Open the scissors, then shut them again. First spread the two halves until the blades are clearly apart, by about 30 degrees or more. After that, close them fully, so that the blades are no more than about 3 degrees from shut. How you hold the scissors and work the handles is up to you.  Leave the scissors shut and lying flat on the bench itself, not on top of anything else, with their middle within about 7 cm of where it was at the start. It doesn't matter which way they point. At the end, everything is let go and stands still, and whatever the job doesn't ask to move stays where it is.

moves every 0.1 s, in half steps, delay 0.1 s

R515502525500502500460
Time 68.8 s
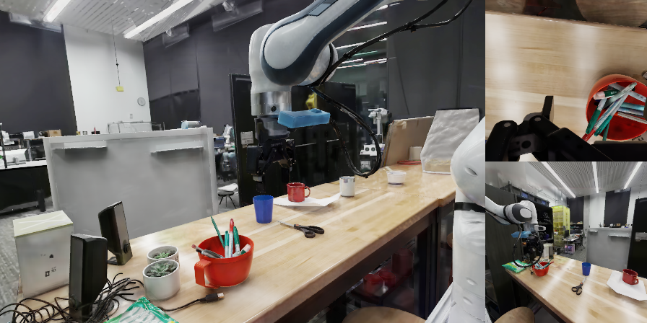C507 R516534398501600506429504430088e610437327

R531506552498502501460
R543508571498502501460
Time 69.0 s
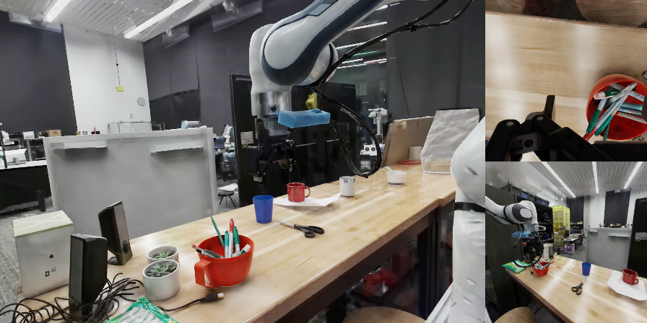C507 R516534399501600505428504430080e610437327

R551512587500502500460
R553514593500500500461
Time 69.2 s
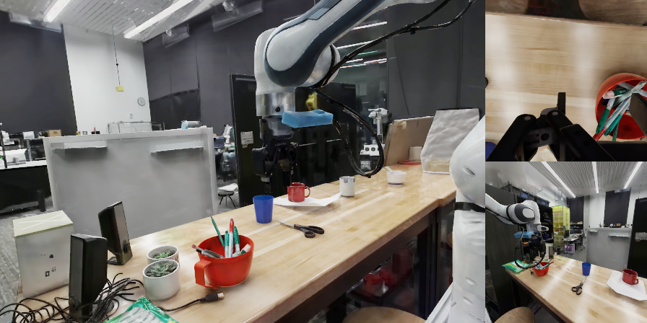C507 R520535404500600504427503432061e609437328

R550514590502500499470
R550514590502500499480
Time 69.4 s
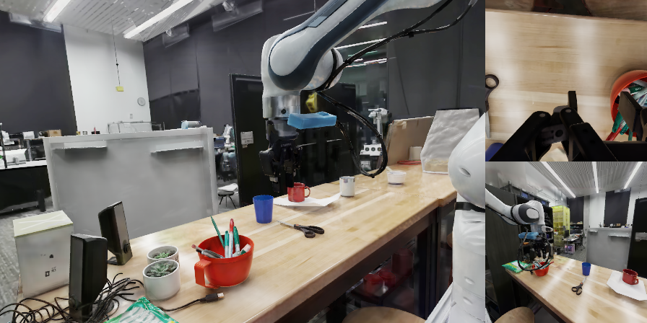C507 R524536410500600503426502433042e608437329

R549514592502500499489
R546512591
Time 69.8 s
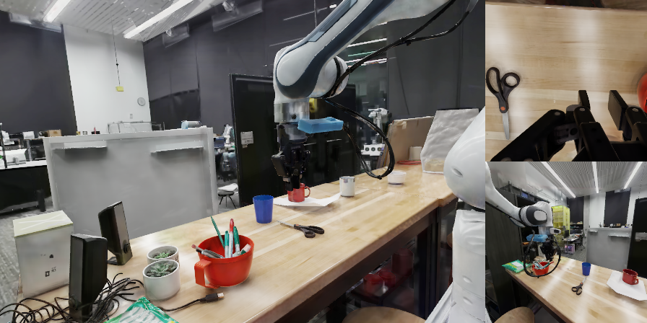C507 R531539421500600503425502434026e606436333

R545516595499498498500
R545520595499500498500
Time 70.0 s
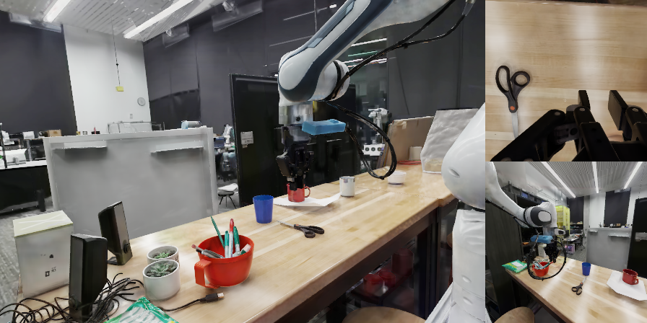C507 R535540427499600502425501434026e604435335

R546524597
R545524593
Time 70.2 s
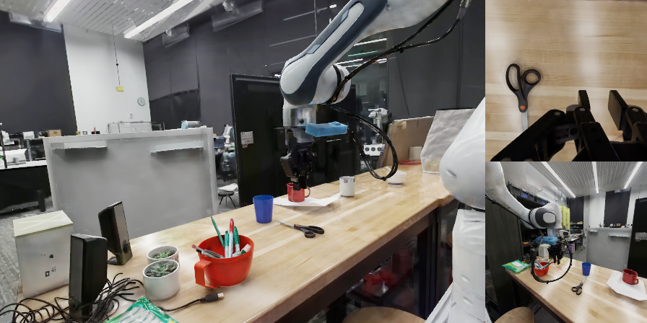C507 R538542433499600502424501435026e602434339

R545530593501500498500
R545534593
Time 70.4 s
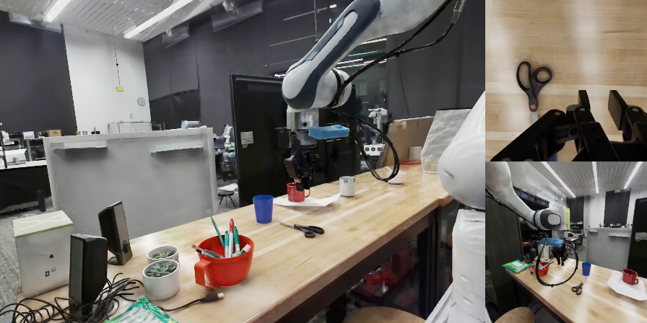C507 R542544439499600502423500436026e600434343

R544536591499500498500
R543546588
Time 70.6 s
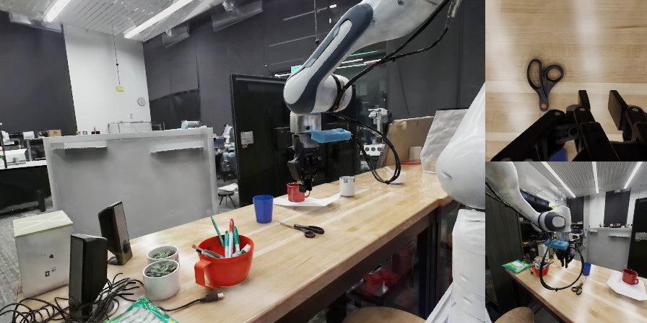C507 R545547444499600501423500436026e598434347

R540552584
R534554576499500498500
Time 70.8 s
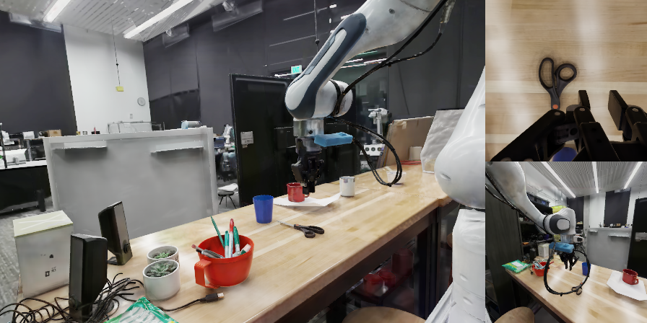C507 R548550449499600501422500437026e596434351

R523542560
R513540546
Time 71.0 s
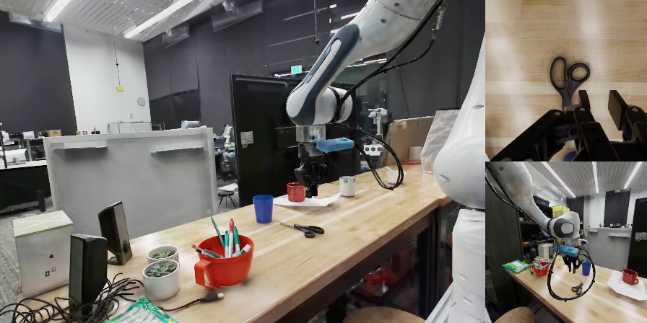C507 R551554454500600501422501437026e593434356

R506536536
R504534528
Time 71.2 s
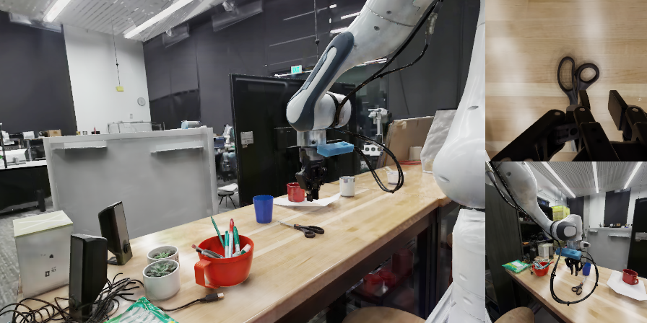C507 R552558456501600501422501438026e591435359

R503530524
R503526524
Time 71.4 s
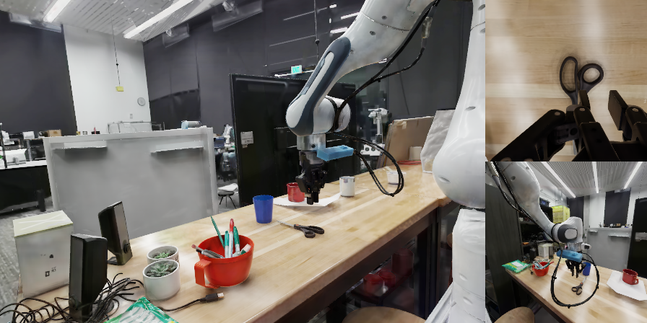C507 R553560457501600501422501437026e590435361

R502520522
R504518522499500504500
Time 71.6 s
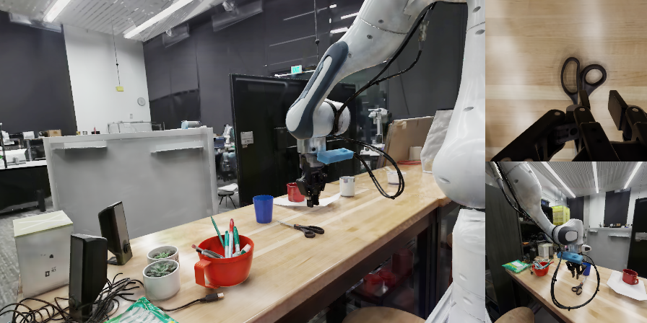C507 R553563458501600501422501437026e589435363

R503516520
R503516520
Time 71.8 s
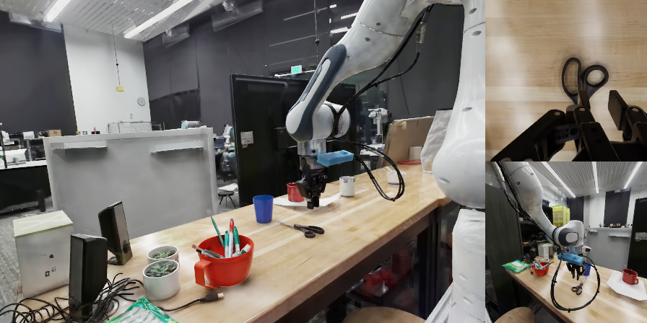C507 R553564458501600500422501438026e588436364

R502514520
R501508518
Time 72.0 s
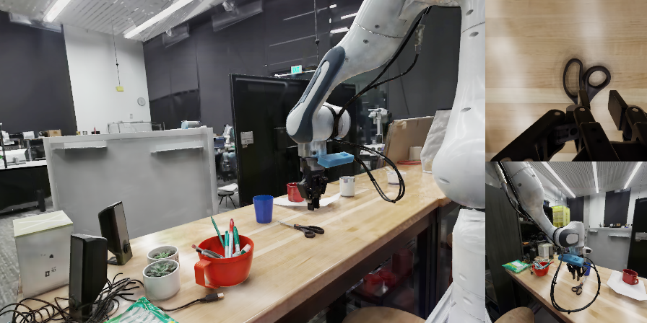C507 R554566459501600500422501438026e588436365

R499504517
R500500516
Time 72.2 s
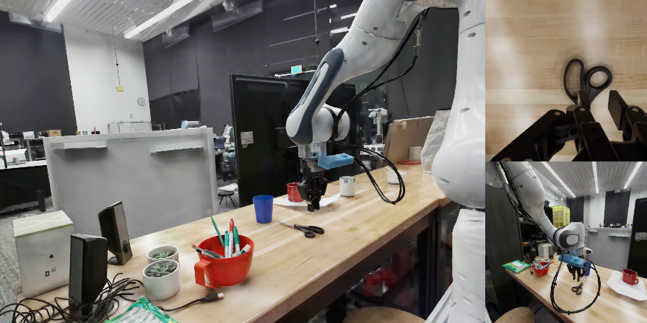C507 R554567459501600500422501438026e587436366

R500498515
R500496515
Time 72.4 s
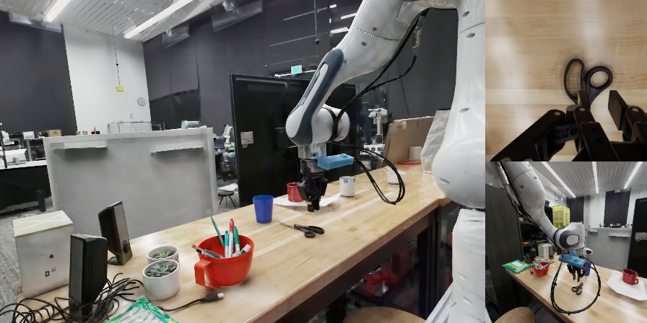C507 R554567459501600500422501438026e587436366

R500496515
R499498513
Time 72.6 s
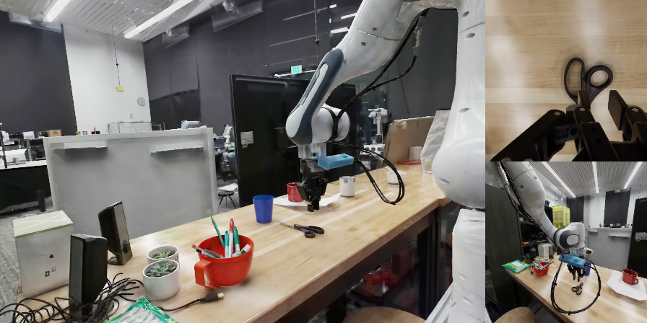C507 R554566459500600500422500438026e587436366

R500500508
R499500504
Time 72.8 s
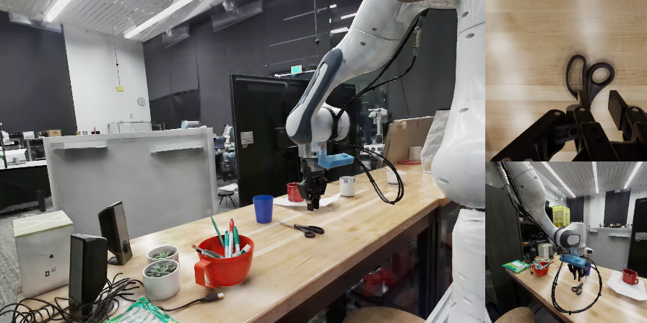C507 R554566460500600500422500438026e587436367

hold
hold
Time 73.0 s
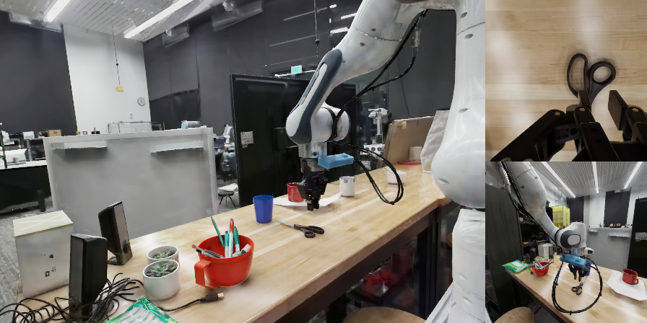C507 R554566461499600500422500437026e587437367

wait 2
R498526499
R493548498500498500500
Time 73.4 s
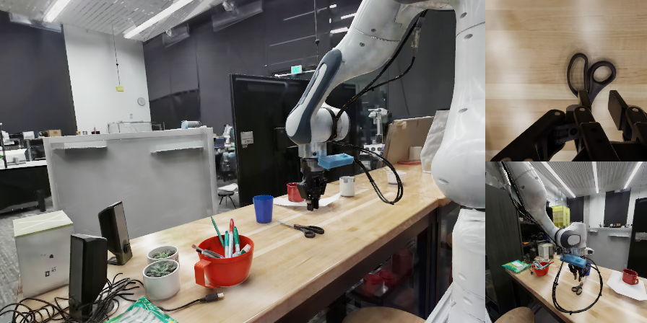C507 R554566461499600500422500437026e587437367

R495552497
R495558495
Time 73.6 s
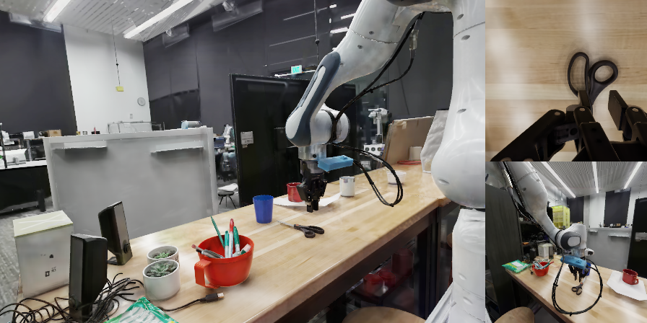C507 R554570462499600500422500437026e585437370

R494554493
R493548491500496500500
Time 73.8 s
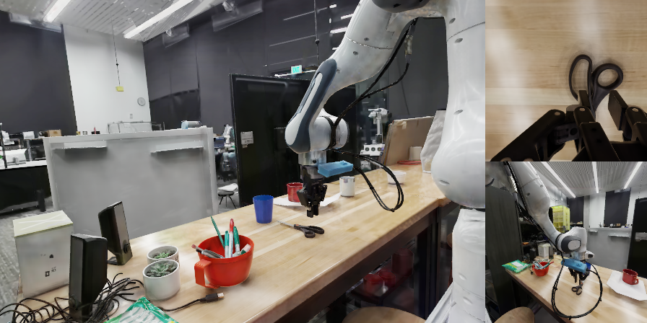C507 R554573462500600500422500437026e584438372

R493540491
R493528490
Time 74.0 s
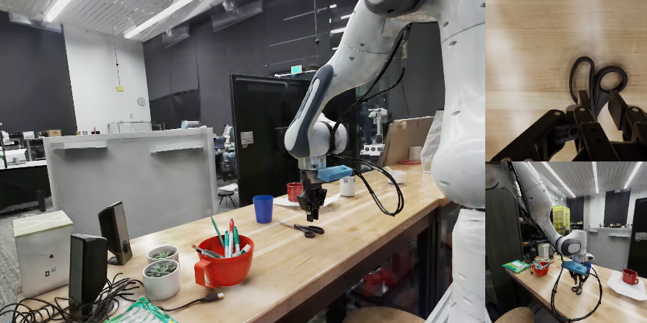C507 R553578462500600500423500436026e582439374

R493522490
R493520491
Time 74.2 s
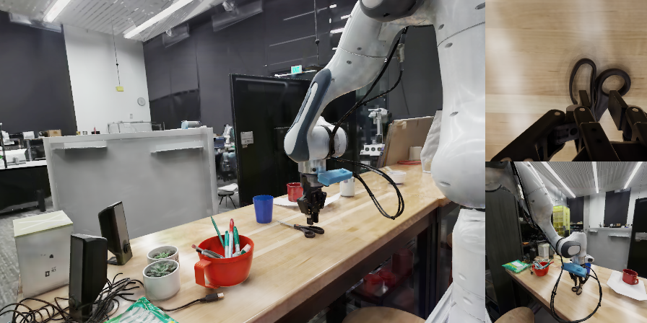C507 R553579462500600500423500436026e581440376

R495520491
R495518491
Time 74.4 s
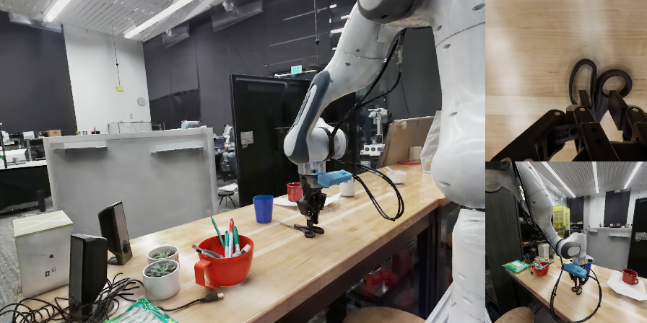C507 R553580462500600500423500436026e581440376

R495518491
R495518489
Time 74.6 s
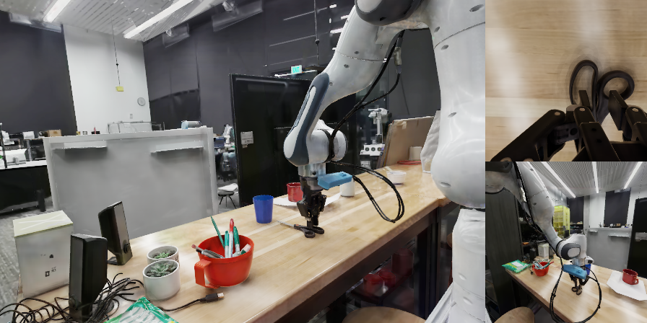C507 R553582462500600500423500436026e580441377

R495512489
R495508491
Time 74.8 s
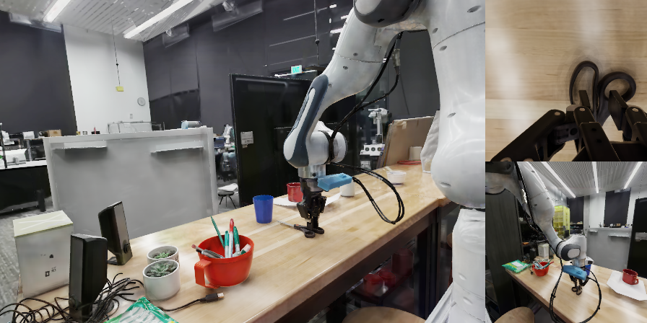C507 R553583462500600500423500436026e580441378

R495504491
R495502491
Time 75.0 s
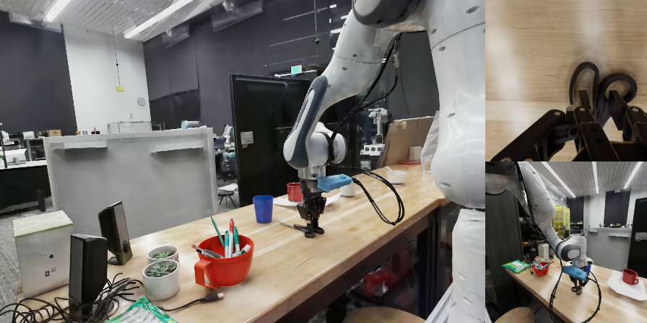C507 R553584462500600500423500436026e580441378

R495500491
R495500491
R497500490
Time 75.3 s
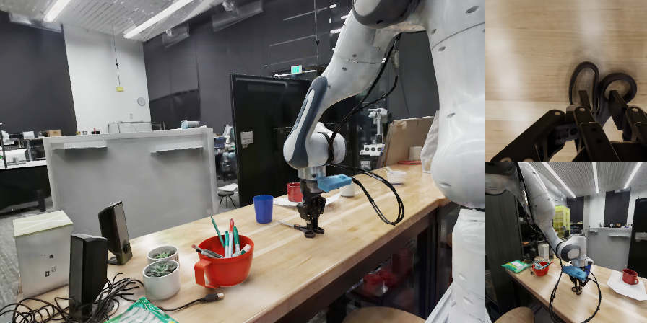C507 R553584462500600500423500436026e580441378

R498500492
R500500494
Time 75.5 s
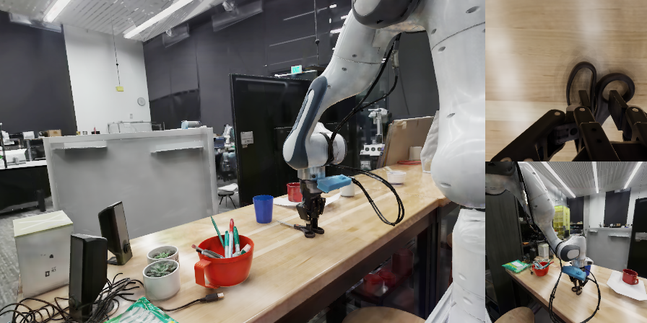C507 R553584462500600500424500436026e579441378

R501498496
R501496498
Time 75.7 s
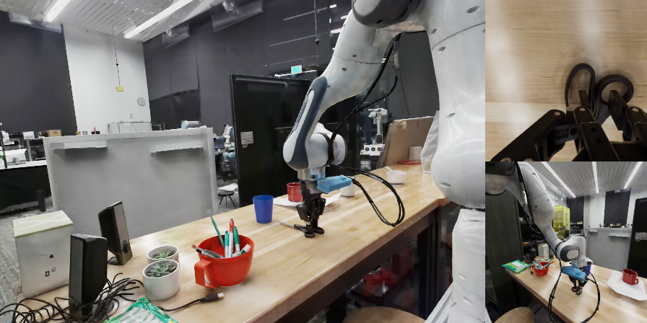C507 R552584461500600500424500436026e579441378

R501496498
R502494499
R502494499
R501496498
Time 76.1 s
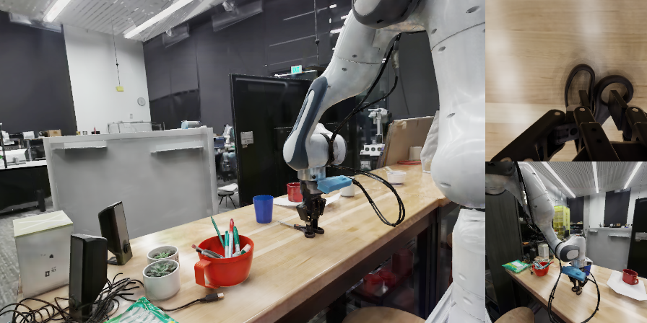C507 R553584461500600500424500436026e579441378

R501496498
hold
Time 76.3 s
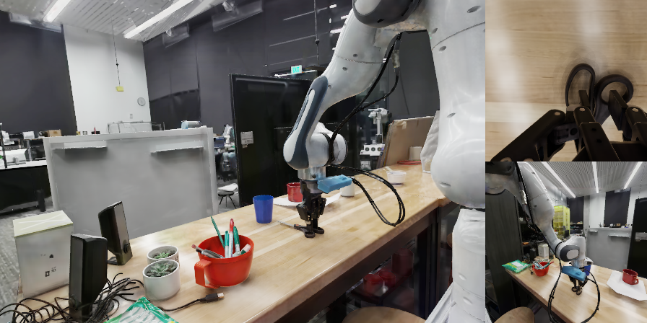C507 R553584461499600500423500436026e580441378

hold
hold
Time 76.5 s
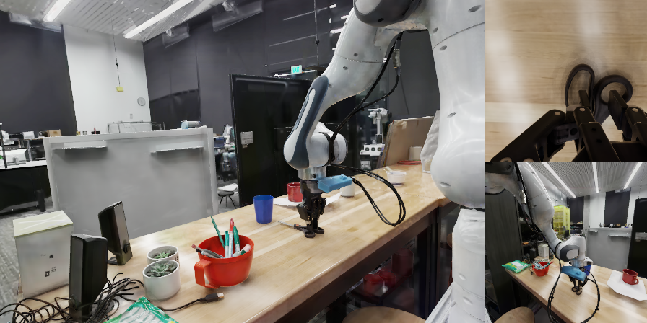C507 R553584461499600500423500436026e580441378

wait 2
R498504501
R496508501
R496510501
R499514502
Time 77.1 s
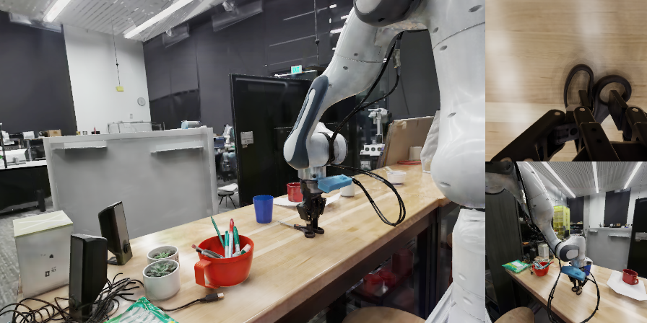C507 R552584461499600500424500436026e580441378

R499514502
R499516504
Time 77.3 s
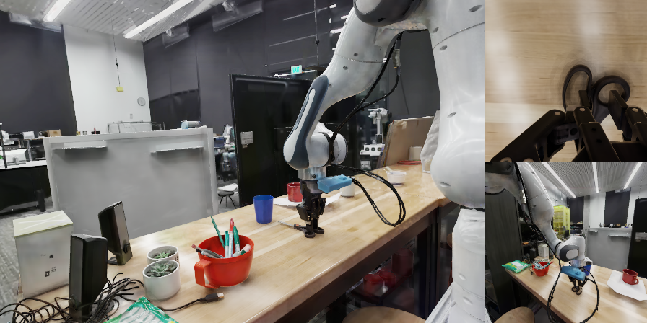C507 R552584460499600500424500435026e580441377

R500516506
R498518507
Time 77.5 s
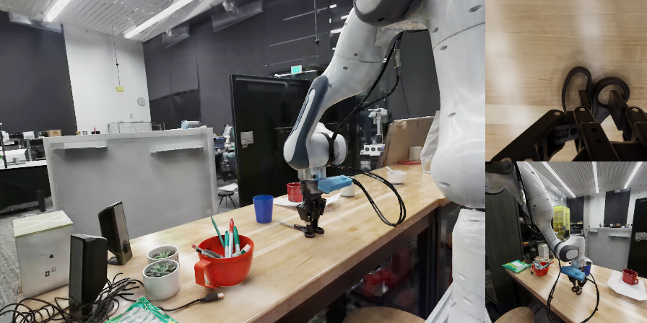C507 R552584460499600500424499436026e580441378

R498518509
R498520509
R498520509
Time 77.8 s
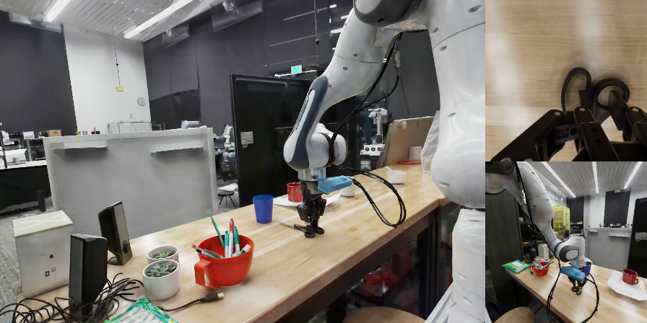C507 R552584460499600500423499436026e580441378

R498518509
R498516509
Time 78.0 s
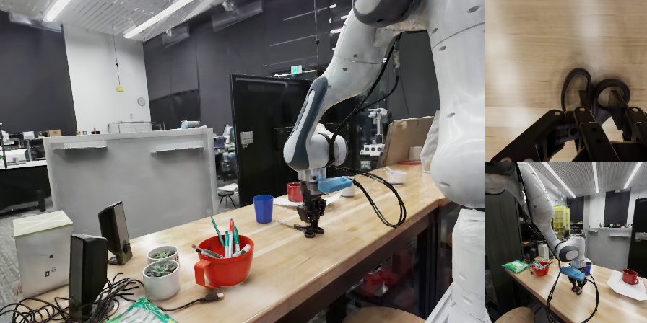C507 R552585460499600500423499436026e580441378

R498516509
R498514509
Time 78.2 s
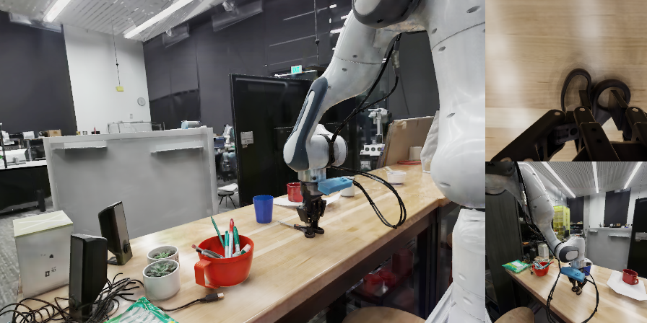C507 R552585460499600500423499436026e579441378

R498512509
R500510506
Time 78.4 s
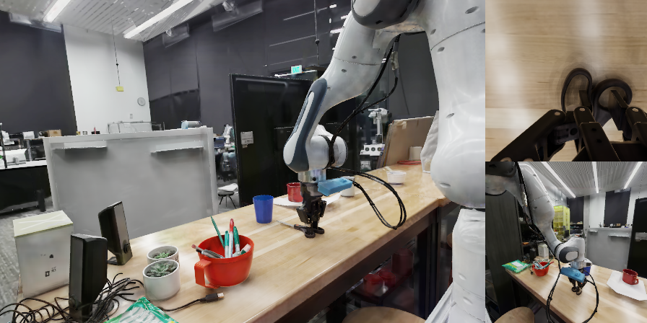C507 R552586460499600500423500436026e579442379

R498504507
R498500507
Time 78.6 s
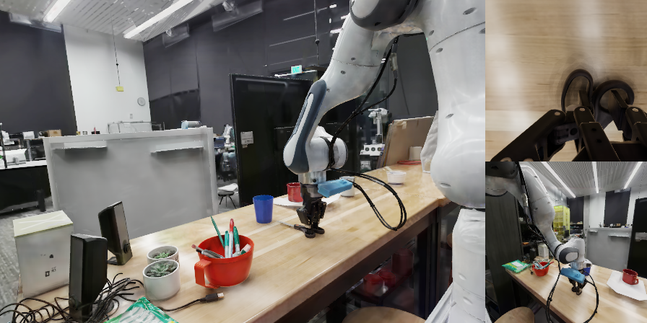C507 R553587460500600500423500436026e579442379

R498498507
R499498504
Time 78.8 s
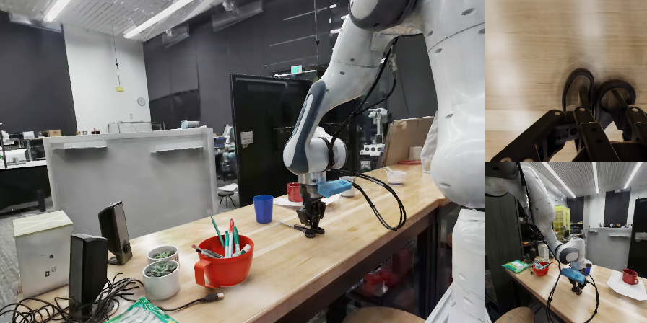C507 R552587461500600500423500436026e578442380

hold
hold
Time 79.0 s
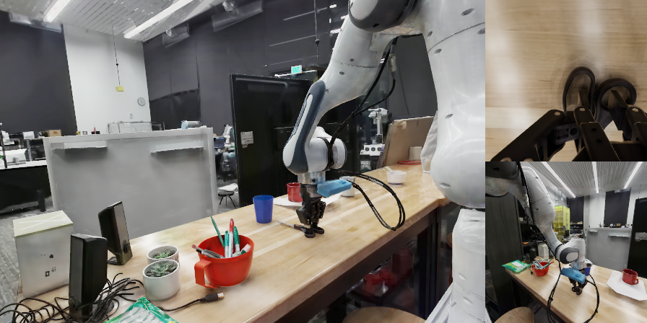C507 R552587461499600501423500436026e578442380

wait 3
R499502498
R499502498498500499509
R499504498498500499509
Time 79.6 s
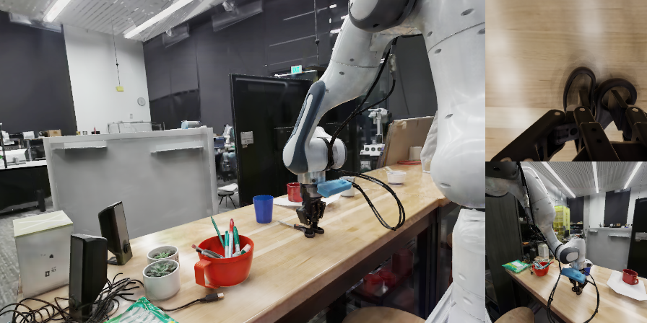C507 R552587461499600501423500436027e578443380

R499504498499500498517
R499506498500500500510
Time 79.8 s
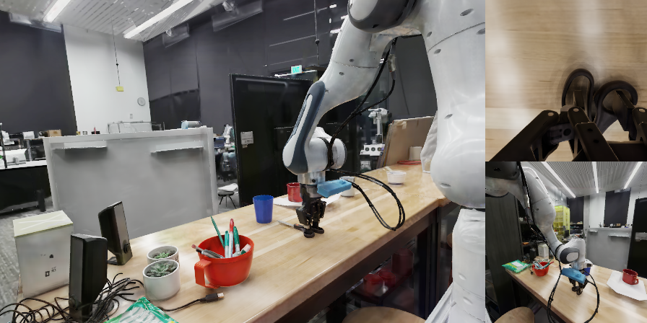C507 R552587461500600500423500436037e578443380

R499506498500500500516
R499506498500500500508
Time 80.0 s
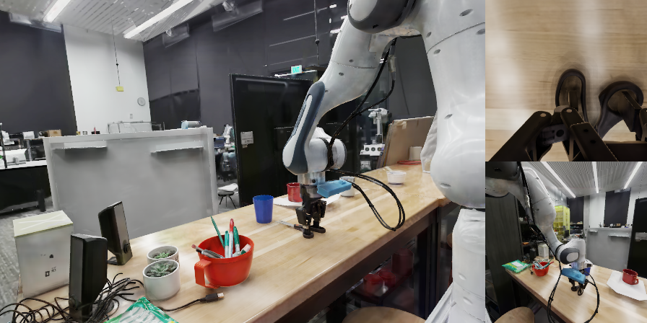C507 R552588461500600500423500436046e578443380

R500506500500500500514
R498506501500500500507
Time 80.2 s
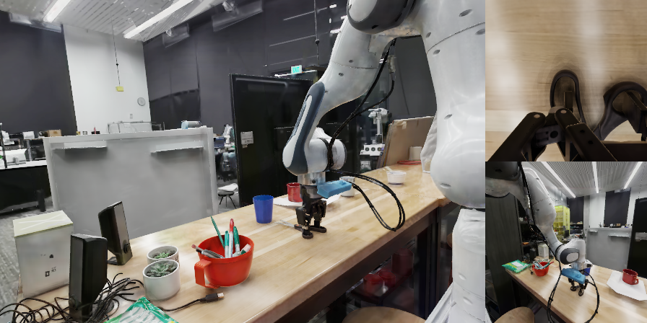C507 R552588461500600500423500436055e578443381

R498506501500500500511
R498504501502500499505
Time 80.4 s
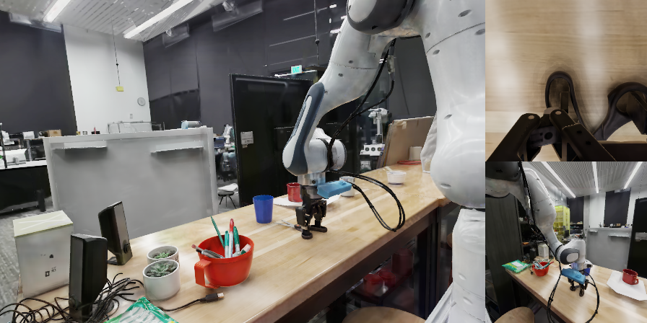C507 R552588461500600499423500436062e578443381

R498504501502500499510
R498502501502500499505
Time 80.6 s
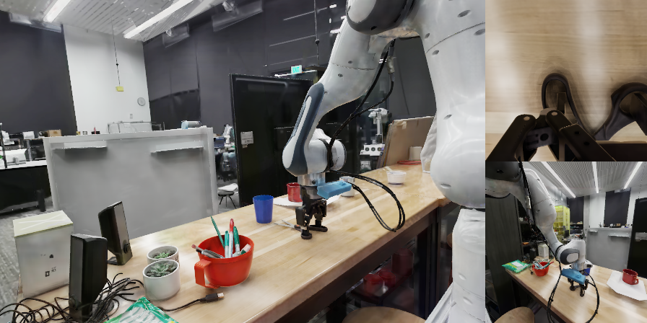C507 R552589461500600499423500436067e578443381

R498502501502500499506
hold
